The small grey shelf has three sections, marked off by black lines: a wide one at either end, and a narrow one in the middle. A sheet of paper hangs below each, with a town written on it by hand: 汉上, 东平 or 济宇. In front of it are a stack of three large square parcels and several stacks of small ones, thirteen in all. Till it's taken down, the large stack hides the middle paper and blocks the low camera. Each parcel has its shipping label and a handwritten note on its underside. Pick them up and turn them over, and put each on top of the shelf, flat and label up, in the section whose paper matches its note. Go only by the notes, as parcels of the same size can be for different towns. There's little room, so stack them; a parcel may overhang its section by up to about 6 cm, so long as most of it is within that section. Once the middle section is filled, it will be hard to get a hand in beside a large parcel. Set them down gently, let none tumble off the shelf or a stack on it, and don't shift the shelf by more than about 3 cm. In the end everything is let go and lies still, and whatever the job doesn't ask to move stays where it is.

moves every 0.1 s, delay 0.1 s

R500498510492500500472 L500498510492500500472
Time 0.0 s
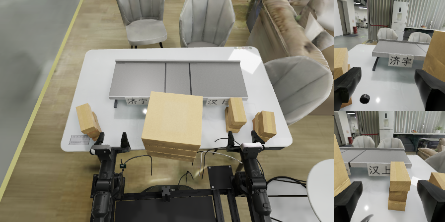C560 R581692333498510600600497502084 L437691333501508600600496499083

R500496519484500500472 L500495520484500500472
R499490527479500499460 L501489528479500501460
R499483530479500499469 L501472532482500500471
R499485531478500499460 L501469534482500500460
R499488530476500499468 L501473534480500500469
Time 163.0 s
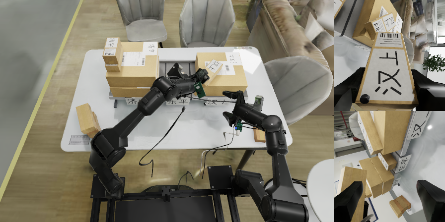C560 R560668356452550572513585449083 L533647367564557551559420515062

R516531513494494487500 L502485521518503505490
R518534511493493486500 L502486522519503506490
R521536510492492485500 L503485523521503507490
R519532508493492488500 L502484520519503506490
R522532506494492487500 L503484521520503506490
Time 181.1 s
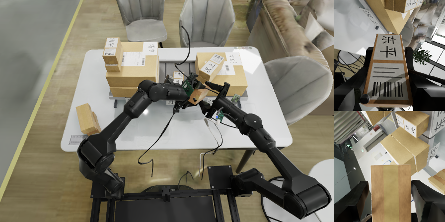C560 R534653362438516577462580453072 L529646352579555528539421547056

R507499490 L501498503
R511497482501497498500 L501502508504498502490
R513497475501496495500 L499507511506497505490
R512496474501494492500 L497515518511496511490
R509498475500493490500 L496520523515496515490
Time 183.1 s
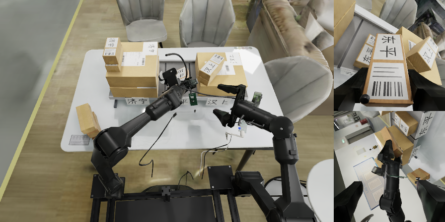C560 R543640344433532567493587451083 L517667385526556578588453505056

R502499504 L491507536523501525490
R501499504 L489509535521502524490
R502499506500501500500 L489508531519502523490
R502499507 L488505527516501520490
R503500507 L490499518513500515490
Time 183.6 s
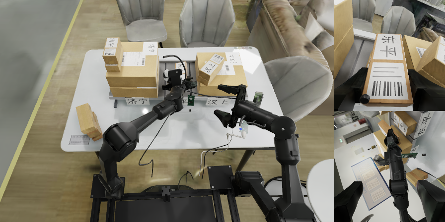C560 R543639342433534566495587451083 L515674397517544588597475494056

R503501508 L491498514511500514490
R502500508500502501500 L490497512511500513490
R502499508 L490497512510500513490
R502499508 L490497511510500513490
R501500508 L489496511510499513490
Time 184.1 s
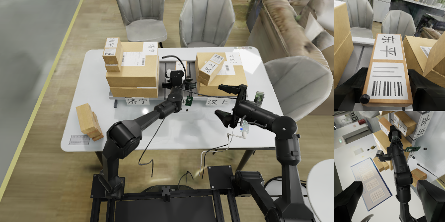C560 R544639342434535566496587450083 L515677401517539591598485488056

R501500508 L488495511510498512490
R502500507500502501500 L488495511510498512490
R502499506 L488493510509498511490
R501500504 L488490507508498509490
R500499502 L488488505508497508490
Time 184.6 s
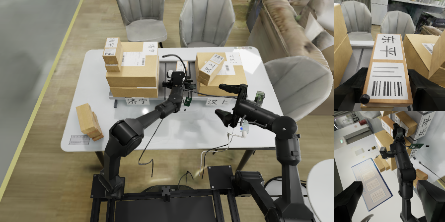C560 R544638342434534567495587451083 L516680404517537591598492485056

L488487504507497507490
L488487503507496507490
L487487503507496507490
L488488503506496507490
L490490503505497505490
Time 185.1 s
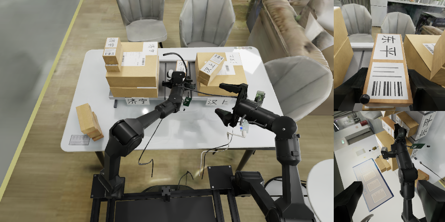C560 R544638343434533568494587452083 L515680405516535592599495485056

L493491502504498503490
L496493501502499501490
L498495500
L498497499
hold
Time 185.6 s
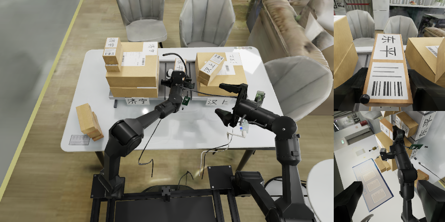C560 R544638343435533568494587452083 L513678405513532594599499486056

hold
hold
L500502500
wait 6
L501511501495500501490
L502520501490500502490
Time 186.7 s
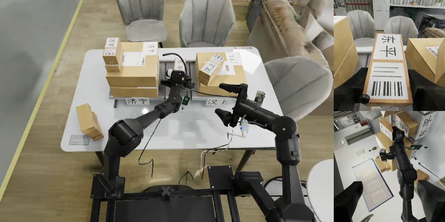C560 R544638343435533568494587452083 L513678405513532594599499486056

L503527502487500502490
L505531502486501502490
L506528502490502501490
L506524502494502501490
L507515502
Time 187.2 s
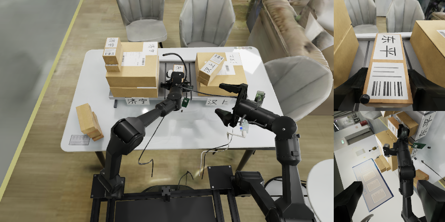C560 R544638343435533568494587452083 L512688405510547588599501489056

L507510501
L507507501500503498490
L507505500500503498490
L508504500500503499490
L509503500500503499490
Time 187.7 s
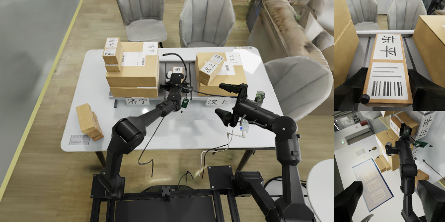C560 R544638343435533568494587452083 L511690405509548587599500490056

L509502500500504499490
L508502501500504499490
L508501500501503499529
L506501500501502500529
L503500500500501500519
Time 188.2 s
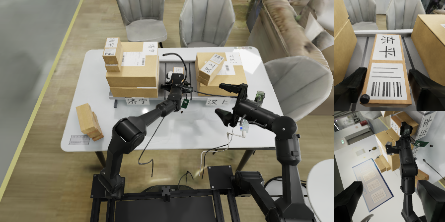C560 R544638343435533568494587452083 L512691406511548587599500488072

hold
hold
hold
hold
hold
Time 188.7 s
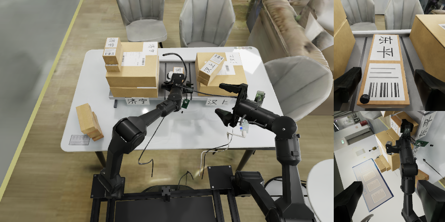C560 R544638343435533568494587452083 L513691406511548587599500487083

hold
L499495496
L498489491
L496472485501499498500
L495456479502498496500
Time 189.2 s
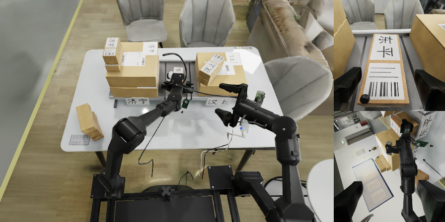C560 R544638343435533568494587452083 L513690405512548587599499487083

L493444475503497493500
L491439474502496492500
L490435473502497490500
L490434472501498489500
L487441472500499489500
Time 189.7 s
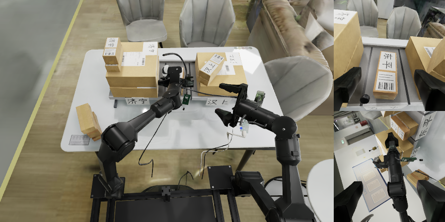C560 R544638343435533568494587452083 L509667396511545589599489493083

L486448473499500490500
L478466479497500494500
L472480485495500497500
L467498493493499500500
L464511500492498502500
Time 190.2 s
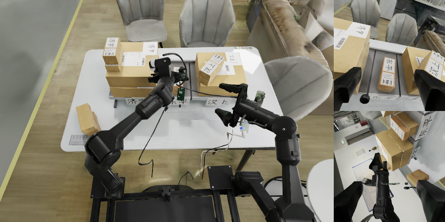C560 R544638343435533568494587452083 L500649387513547587597477497083

L468518503492499504500
L469523504492500504500
L469524504492500503500
L468525503492499503500
L480519504495500502500
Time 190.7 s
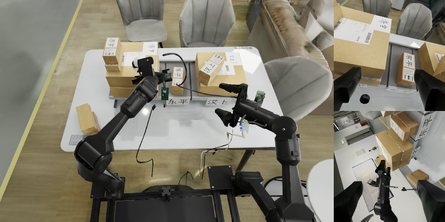C560 R544638343435533568494587452083 L482654386507558581598481506083

L480519502495501501500
L475521501494500501500
L471524500493500501500
L480519502496500500500
L480519501496500500500
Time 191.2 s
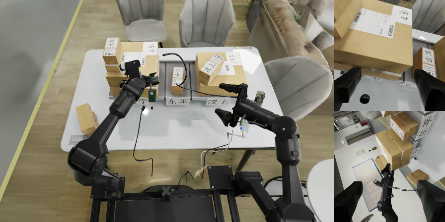C560 R544638343435533568494587452083 L470660385502565576598485511083

L476519501495499500500
L470521500494499500500
L479517502496500499500
L479518501496500500500
L475519500496499500500
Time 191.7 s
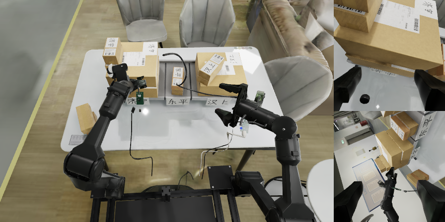C560 R544638343435533568494587452083 L455665382498571570598488516083

L469521499495498501500
L477518501496498500500
L477518501496498500500
L473519499496498500500
L468520497495497500500
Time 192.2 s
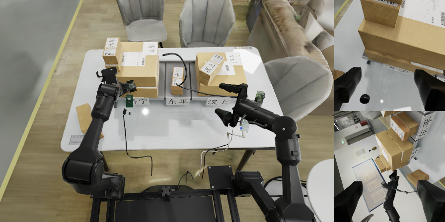C560 R544638343435533568494587452083 L443669379493575565598492521083

L477518500496498500500
L477519500496498499500
L473521499496498499500
L467523497495497499500
L477519501496498498500
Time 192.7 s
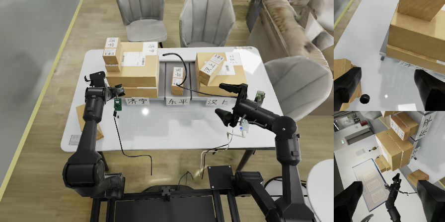C560 R544638343435533568494587452083 L429673374487579560597497525083

L477520501496497498500
L473522500496497498500
L469525499496496498500
L476524501496497497500
L480523503497497496500
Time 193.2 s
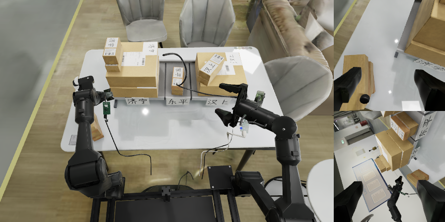C560 R544638343435533568494587452083 L416677370482582554595501530083

L483522504498497496500
L484522504498497496500
L486521505498498496500
L488520507499498496500
L491519508499498496500
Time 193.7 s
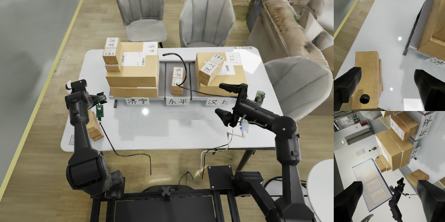C560 R544638343435533568494587452083 L409680367481584551595502533083

L493518509500498496500
L493517509500498495500
L493517509500498495500
L493517509500498496500
L496516510501499496500
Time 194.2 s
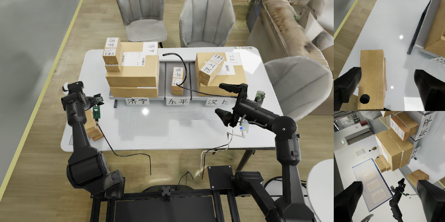C560 R544638343435533568494587452083 L405682366480585549594503534083

L498515510501499496500
L499514511501499496500
L500513512502499496500
L500513512502499495500
L500513512502499495500
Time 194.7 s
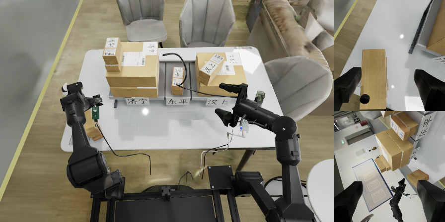C560 R544638343435533568494587452083 L404683365480585548594503534083

L501510510502499496500
L501505507
L500501503
hold
hold
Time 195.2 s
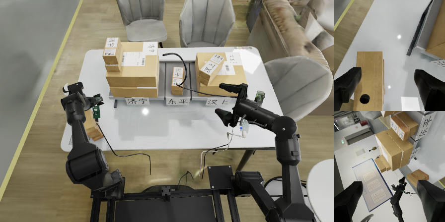C560 R544638343435533568494587452083 L404686368483585549594499534083

hold
hold
R496499502500498498500 L493503495499499500500
R491497504499496497500 L485506491498498500500
R483495507498494495500 L478509487497497500500
R477494509497493494500 L476510485497497500500
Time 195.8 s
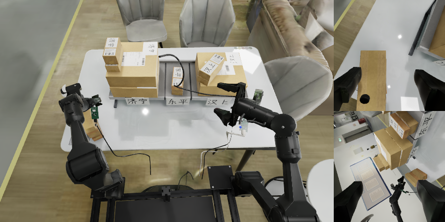C560 R542637343433535565498587451083 L401687366482586548593499536083

R471493510497492493500 L481509488497498500500
R468494510497493492500 L486507491
R477495507499496494500 L493504496
R487497505500499496500 L498502498
R495494502502500498500 L498515504
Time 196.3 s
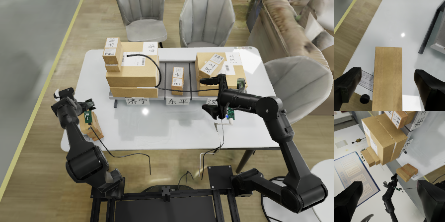C560 R529637347429547553513582445083 L394689362481587546592500538083

R496494501503500498500 L497528508
R496494501503500498500 L496537511
R497494501503500498500 L497539511
R497494501503500498500 L498529509
R497494501503500498500 L500520507
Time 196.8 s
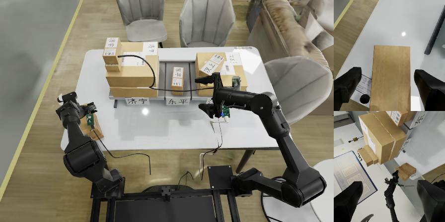C560 R526637348429549551516581444083 L392701365481587545592500540083

R497494501503500498500 L502509505
R498494500503500498500 L503502503
R497494500504500498500 L504500502500500500468
R497494499504500498500 L504499502500500500468
R497494499504500498500 L503499501500500500481
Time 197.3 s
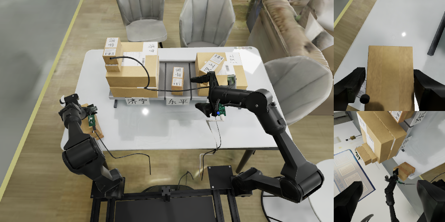C560 R522637348429551549519581444083 L392705366481587545592500540066

R498493500504501498500 L502498501500501500490
R498492500504501498500 L503491501500501500490
R498492500504501498500 L503484500500500500490
R498492500504501498500 L514474501502498495490
R498492500504501498500 L524466502505496490490
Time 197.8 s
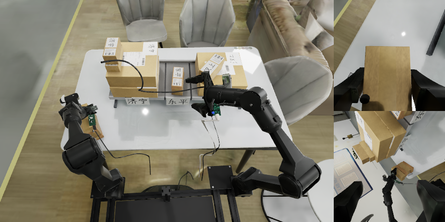C560 R518638348429553547522580444083 L392704366481588545592499540062

R501492500505501498500 L522470501505496491490
R502493500505501498500 L528472501506495489490
R502492499505501498500 L533472501506495486490
R502492499504501498500 L533474501506495486490
R502492500504501499500 L537474501506495485490
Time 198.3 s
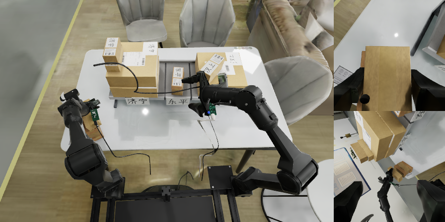C560 R515638348430554546525579444083 L401695367490587549588485546062

R502492499504501498500 L540474501506495483490
R503492499505501498500 L539476500506496483490
R503492499505501498500 L542479502506496482490
R502492499505501498500 L545482503507497480490
R503492499505501498500 L540486503505497482490
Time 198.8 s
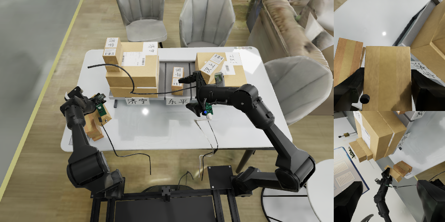C560 R513638348430555545526579445083 L413688367501584554580467550062

R502492499505501498500 L543491503505497480490
R502491499505501498500 L546496504504496478490
R504491499505501498500 L539497504504497482490
R504491499505501498500 L539496506504495480490
R503491498506501498500 L542496507505494478490
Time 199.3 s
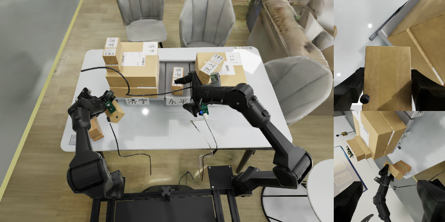C560 R510639348431557544529578445083 L430686369518578560566446552062

R504490499506501499500 L534496506504495482490
R503490499506502499500 L536494505504495480490
R502489500506502499500 L540491505504494478490
R504488500506502499500 L533491503504496482490
R505488501506502499500 L536488502504495480490
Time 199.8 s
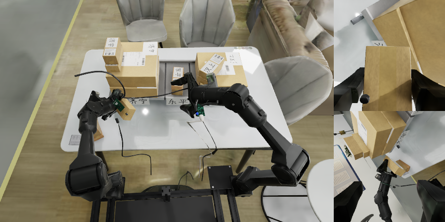C560 R507639347431558543531578445083 L443686371530570565548431554062

R504489500506501498500 L539485502504495477490
R505489500506501498500 L533486501503496481490
R505489500506502498500 L535483500502496479490
R504489500506502498500 L539480498503496477490
R506488500506502499500 L531484498502497481490
